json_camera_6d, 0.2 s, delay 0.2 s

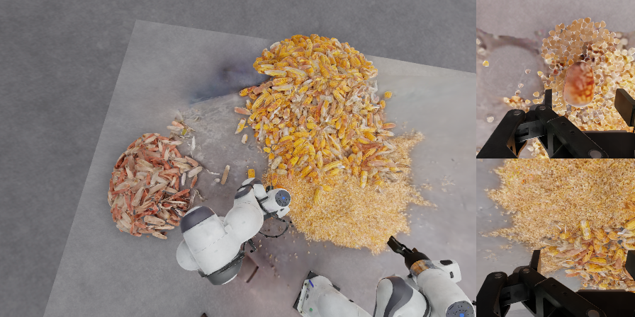R 642 335 941, 22 -19 96, -87 -48 10, 88. L 147 226 1301, -10 20 97, 15 -97 22, 68. Camera 1374, 0 -21 -98
{"right": {"position": [0.642, 0.335, 0.941], "rotation": [-0.440, 0.857, 0.269, -0.871, -0.480, 0.104], "gripper": 0.088}, "left": {"position": [0.147, 0.226, 1.301], "rotation": [-0.984, -0.167, -0.069, 0.149, -0.965, 0.215], "gripper": 0.068}}

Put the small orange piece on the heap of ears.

{"right": {"position": [0.642, 0.335, 0.941], "rotation": [-0.440, 0.856, 0.269, -0.871, -0.480, 0.104], "gripper": 0.088}, "left": {"position": [0.145, 0.232, 1.334], "rotation": [-0.982, -0.174, -0.071, 0.153, -0.960, 0.235], "gripper": 0.049}}
